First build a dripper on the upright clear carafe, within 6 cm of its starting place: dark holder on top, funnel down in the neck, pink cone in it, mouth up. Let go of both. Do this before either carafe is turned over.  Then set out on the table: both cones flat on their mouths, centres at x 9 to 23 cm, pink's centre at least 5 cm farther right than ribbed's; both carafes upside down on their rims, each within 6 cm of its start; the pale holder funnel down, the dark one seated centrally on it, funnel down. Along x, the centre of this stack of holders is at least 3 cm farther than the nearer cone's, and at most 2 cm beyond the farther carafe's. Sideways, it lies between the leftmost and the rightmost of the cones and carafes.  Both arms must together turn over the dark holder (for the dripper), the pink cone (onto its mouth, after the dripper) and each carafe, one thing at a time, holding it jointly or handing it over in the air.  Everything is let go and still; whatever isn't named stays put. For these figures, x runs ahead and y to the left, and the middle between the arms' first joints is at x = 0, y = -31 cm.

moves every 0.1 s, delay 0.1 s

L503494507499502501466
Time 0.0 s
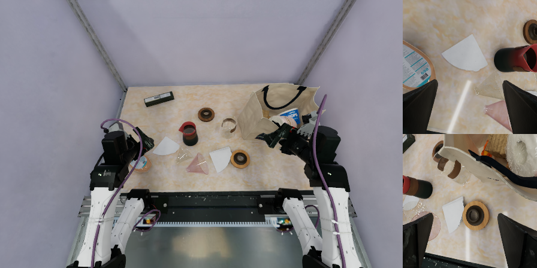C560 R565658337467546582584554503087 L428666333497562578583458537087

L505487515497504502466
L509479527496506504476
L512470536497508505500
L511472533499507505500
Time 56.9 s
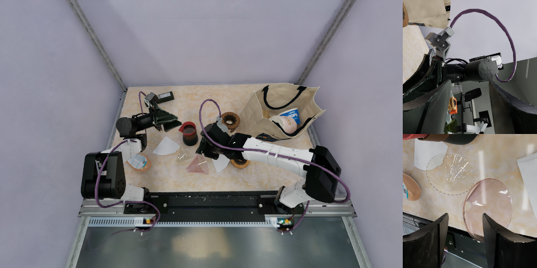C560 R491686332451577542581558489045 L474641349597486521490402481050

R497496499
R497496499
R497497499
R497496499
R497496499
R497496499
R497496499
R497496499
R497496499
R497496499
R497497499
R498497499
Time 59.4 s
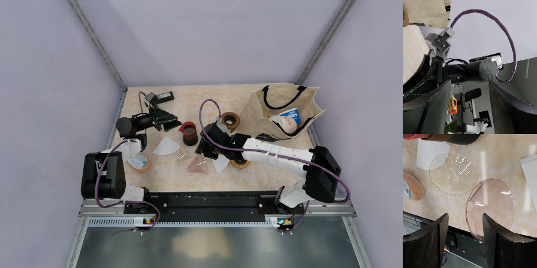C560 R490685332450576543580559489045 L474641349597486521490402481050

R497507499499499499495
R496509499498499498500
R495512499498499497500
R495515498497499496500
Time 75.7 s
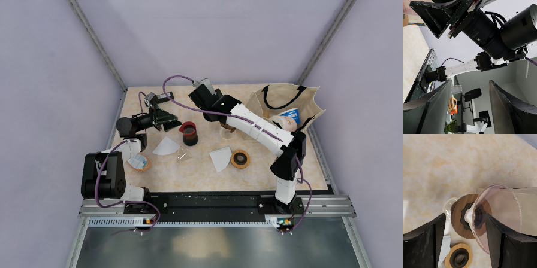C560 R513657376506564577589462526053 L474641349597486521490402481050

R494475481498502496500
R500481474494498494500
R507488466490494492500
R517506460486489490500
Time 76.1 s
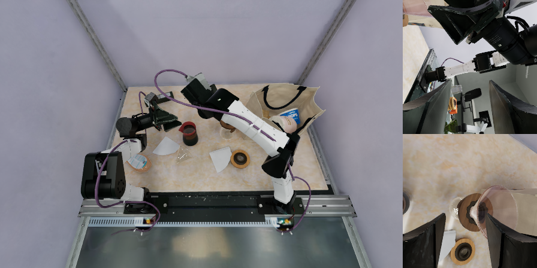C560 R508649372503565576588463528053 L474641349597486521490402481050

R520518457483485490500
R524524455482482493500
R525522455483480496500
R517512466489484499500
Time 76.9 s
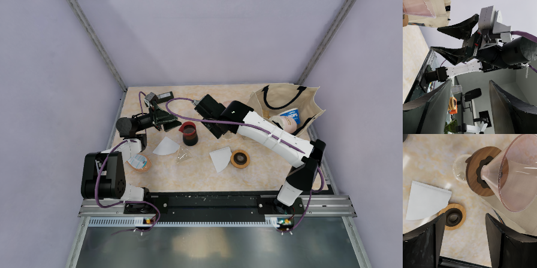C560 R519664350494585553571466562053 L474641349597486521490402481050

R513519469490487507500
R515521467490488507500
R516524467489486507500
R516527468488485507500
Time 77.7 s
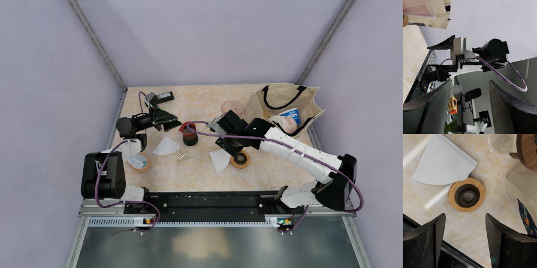C560 R529678334479593531558486580053 L474641349597486521490402481050

R511527483491481504500
R510528485491478505500
R511534484492477505500
R510535485492479505500
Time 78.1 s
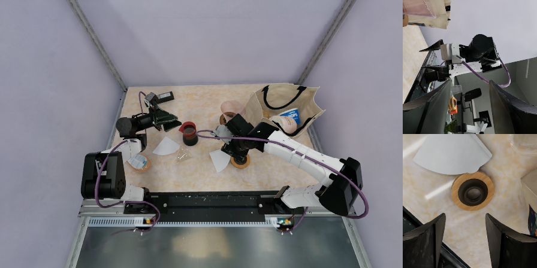C560 R534687330475595519546495589053 L474641349597486521490402481050

R504530486494481506500
R501523489496483507500
R499515491498487507500
R498513492499490506500
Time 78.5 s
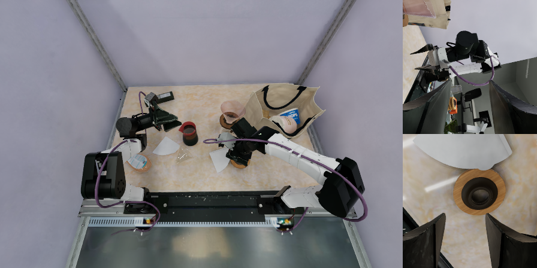C560 R538696328471595508532502595053 L474641349597486521490402481050

R498512492499493505500
R499512492499495504500
R500512492498496503500
R501512492498497503500
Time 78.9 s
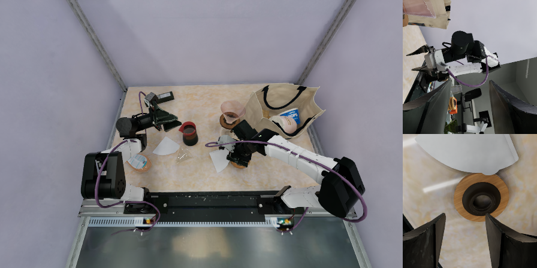C560 R537700327468595507527502596053 L474641349597486521490402481050

R501512492498497503500
R501514491498497502500
R501512491497497502500
R501508491498497502500
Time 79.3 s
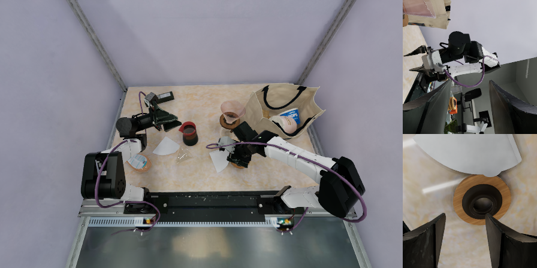C560 R537702327467594507526502596053 L474641349597486521490402481050

R500506491497498502500
R501506491497498501500
R502506490497498501500
R502506490497498501500
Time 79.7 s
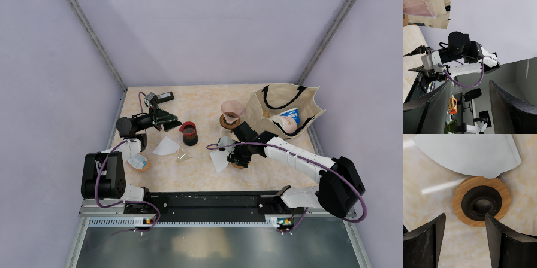C560 R537702328466594507526502597053 L474641349597486521490402481050

R502506490497498501500
R502506490497498501500
R502506490497498501500
R502505491497498501500
R500501495
R499498498
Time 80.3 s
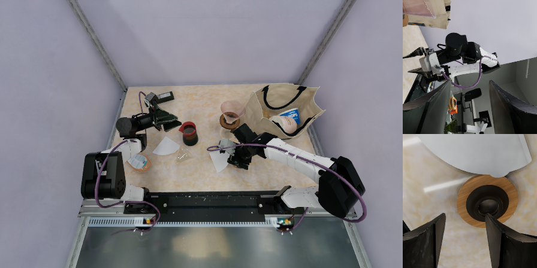C560 R538704325467594504524504597053 L474641349597486521490402481050

R500498499
R500498500
R500498500
R500498500
R500498500
R500498500
R500498500
hold
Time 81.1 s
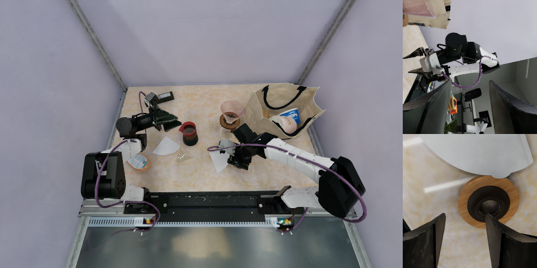C560 R537704325466594504524505597053 L474641349597486521490402481050

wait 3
R501503500
R502505501500501499500
R503508501
R504510502501500498500
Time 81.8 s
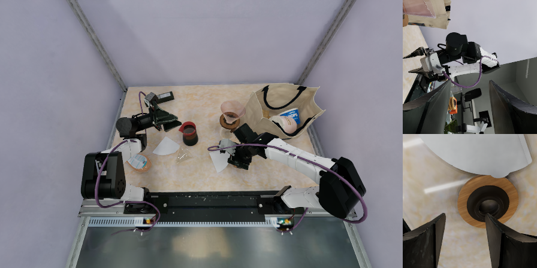C560 R538704325465594504524505597053 L474641349597486521490402481050

R504512503
R503511504
R503511504
R502513503
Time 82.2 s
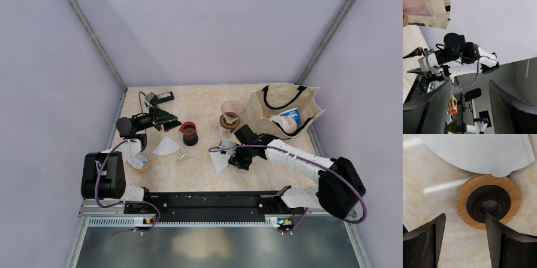C560 R538706325465594504524504597053 L474641349597486521490402481050

R502515502
R501516502
R501516502
R501513503
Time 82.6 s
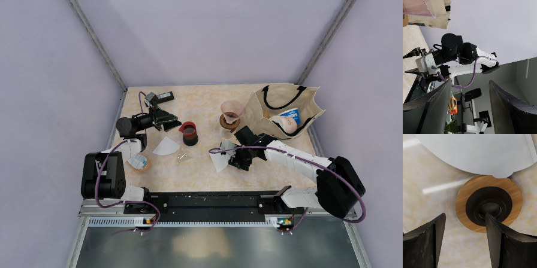C560 R539709325465594505524504597053 L474641349597486521490402481050

R501513503
R501513503
R501515502
R502516501499501497500
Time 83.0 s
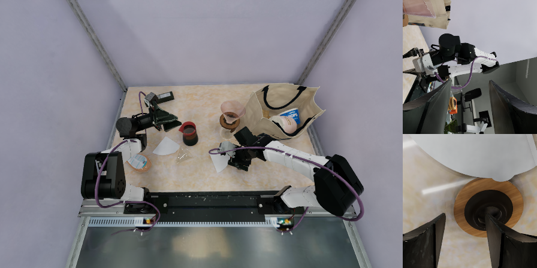C560 R538711326465594505523504597053 L474641349597486521490402481050

R502516501500501497500
R502513501
R502511501
R502508502
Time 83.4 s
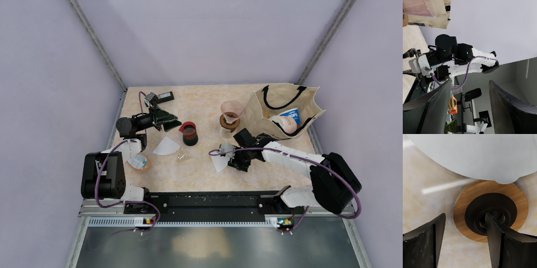C560 R538713326465594505523504597053 L474641349597486521490402481050

R502507502
R502507501499501497500
R503507500499501497500
R503507500499501497500
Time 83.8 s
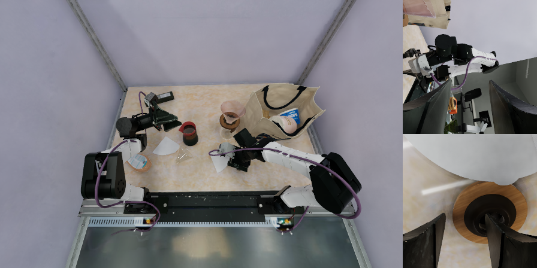C560 R538714326465594505523504597053 L474641349597486521490402481050

R502506501
R502506501
R502506501
R502506501
R502506501
R502505501
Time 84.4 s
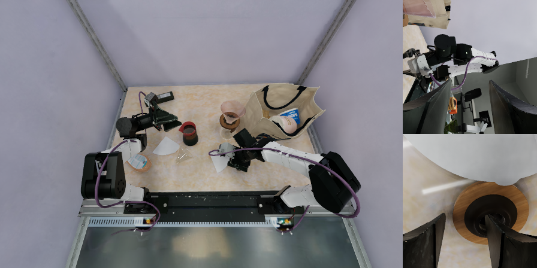C560 R538714326466594504524504597053 L474641349597486521490402481050

R502503501
hold
hold
hold
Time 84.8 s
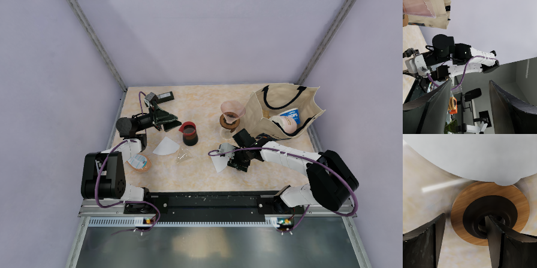C560 R539715326467594505524504597053 L474641349597486521490402481050

hold
hold
R500500499500500500460 L502499500
R500500499500500500460 L504498499500502500500
R500500499500500500460 L507497499499503500500
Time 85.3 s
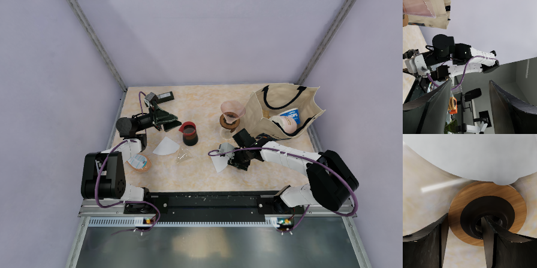C560 R539715326467594505524503597042 L474641349597486521490402481050

R500500499500500500460 L510496498499504500500
R500500499500500500460 L512495498499504500500
L514493498499505500500
R503496498 L514492499499504500500
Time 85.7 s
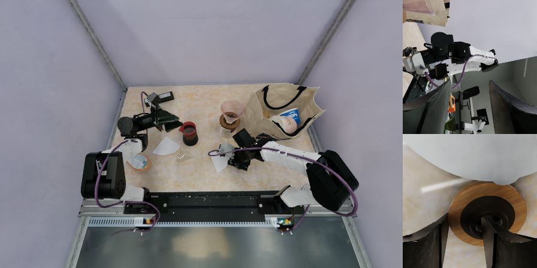C560 R539715326467594505524503597042 L476641348597487519489402484050

R506491497 L514491499500504499500
R511484495 L514491499500504499500
R515477494 L514491498501503499500
R518468494501499501490 L514490499500503499500
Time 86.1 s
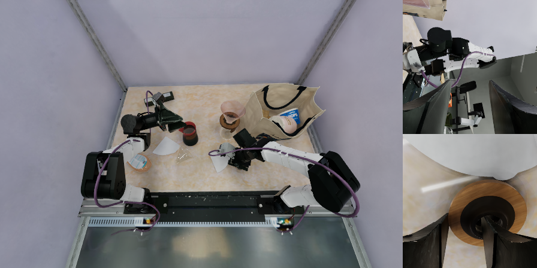C560 R540714326467594505525503597042 L480641346598487513489402486050

R518463494502498502490 L514491500499503499500
R505462499505495507490 L514490500
R490461506509493512490 L514489500501502499500
R475462512513491517490 L513490499501502499500
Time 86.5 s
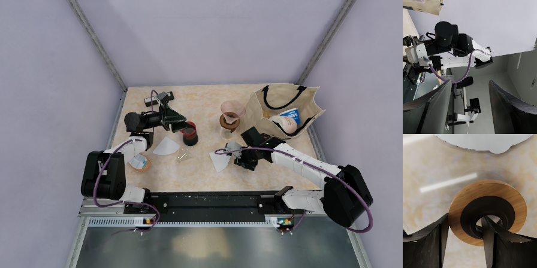C560 R545706325466594509525500597042 L484640345599487509488401490050

R467461516515490520490 L513489498501503499500
R461459519518489522490 L513489498501503499500
R458457520520488524490 L514489498
R457455517520487525490 L514489497501502499500
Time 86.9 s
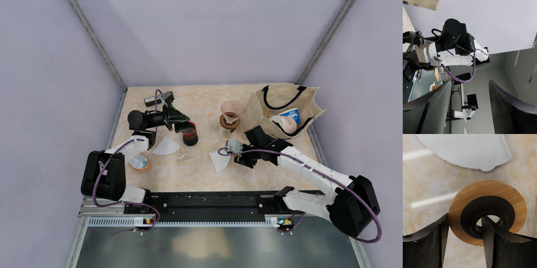C560 R539699328453587516521493598042 L488639343599487505488401492050

R458454514520487525490 L514490497501502500500
R462454509520487525490 L514489497501503500500
R465454507520486525490 L514488496502503499500
R470452504520486525490 L513488496502502499500
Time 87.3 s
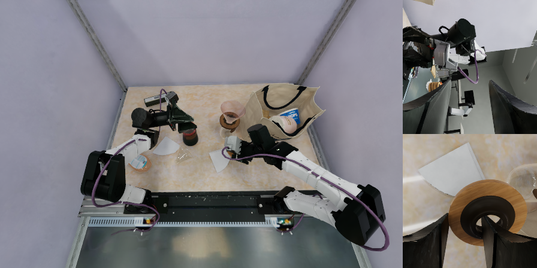C560 R529690332436573525516481597042 L491638342599488502488401495050

R473450502520486526490 L513490496502502499500
R475448500520486526490 L513490497501502499500
R478446501521487526490 L514489496
R479442502522487525490 L514489496
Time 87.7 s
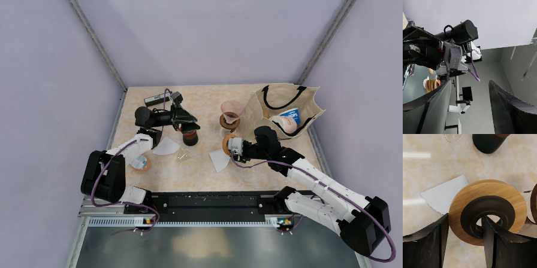C560 R523680331420555526511470595042 L495637340599488498488401497050

R478439502523487525490 L514490496503501499500
R478436501524486524490 L514489496503500499500
R478434500525487523490 L514488496504500499500
R480432498525487523490 L514489496503500499500
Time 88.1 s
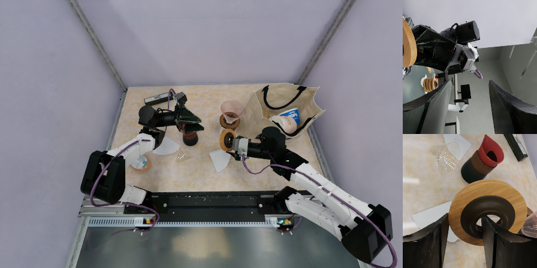C560 R517668332409534525509457590042 L499636339599488497488401499050

R482432496525487522490 L513489496504499499500
R486444494520489517490 L510490497504499499500
R489449492520490516490 L509490497504499499500
R490455491518491514490 L509490498504499498500
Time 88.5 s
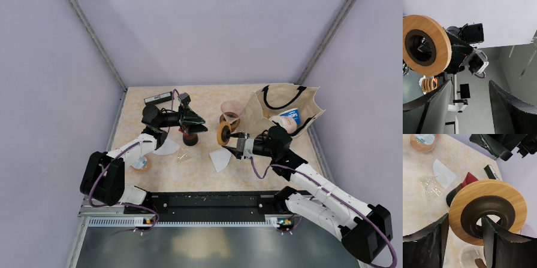C560 R512654332403515521509444582042 L502636337599488496488401500050

R491457490518491513490 L509490497504499498500
R493465491514492510490 L508490497504499498500
R494471490515492511490 L509490497505499499500
R493477488515491511490 L509490496505499499500
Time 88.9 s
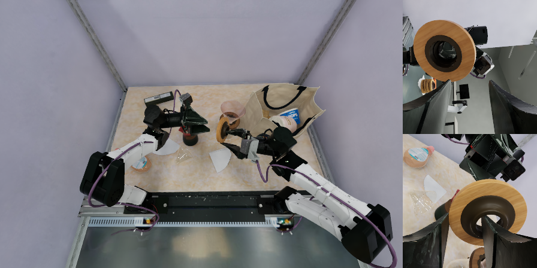C560 R510645331401503517511435575042 L504636337599488496488401500050

R494480489515492511490 L509489496505500499500
R496484490512494509490 L507489496505500498500
R498485491511495507490 L506490498505499498500
R499489492509496506490 L505490498505499498500
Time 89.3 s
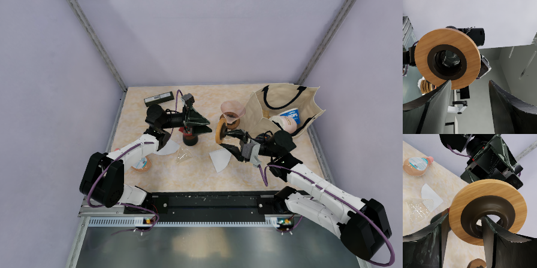C560 R508644329401496511511430571042 L506635336599488496488401500050

R499493493507497505490 L505491498505499499500
R499496495506498504490 L505491497505500499500
R499494495505498504490 L504490497505500499500
R499491496505498503490 L503489497505500498500
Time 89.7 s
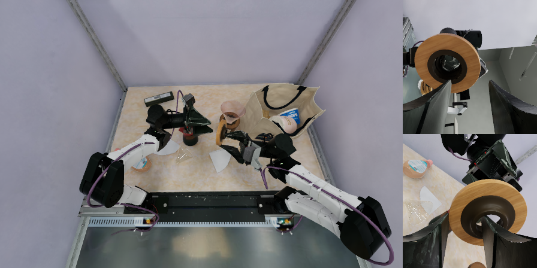C560 R508645328401493509511428568042 L507636336599489497489401500050

R499490496505498503490 L502489498505500498500
R499490497504498503490 L502489498505500498500
R499491497504499502490 L502489497505500498500
R499492497503499502490 L502489498505500498500
